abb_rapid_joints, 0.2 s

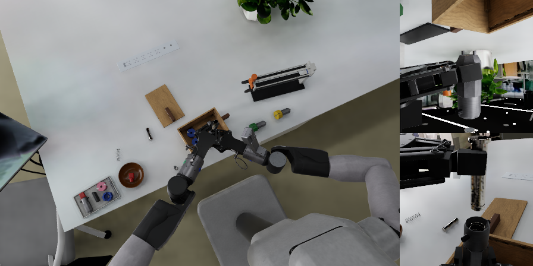R joints 21 38 -65 -106 51 -4 -19, 449 46 156, 75 64 -18, 60 -76 -23, 25. L joints -76 63 101 -115 106 4 -4, 461 34 259, 60 -76 -25, 78 62 -1, 10. Camera 283 172 1120, 20 -9 -98, -41 -91 0
T_ROB_R: MoveAbsJ [21.3,38.0,-64.6,-105.6,51.0,-4.0,-19.3], vmax, fine, tool0;
T_ROB_R: g_MoveTo 24.9;
T_ROB_L: MoveAbsJ [-75.7,63.1,101.4,-115.1,105.7,3.7,-3.9], vmax, fine, tool0;
T_ROB_L: g_MoveTo 10.4;

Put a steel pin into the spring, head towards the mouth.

T_ROB_R: g_MoveTo 11.6;
T_ROB_L: MoveAbsJ [-74.9,62.7,101.9,-114.4,106.4,4.6,-4.1], vmax, fine, tool0;
T_ROB_L: g_MoveTo 0.0;
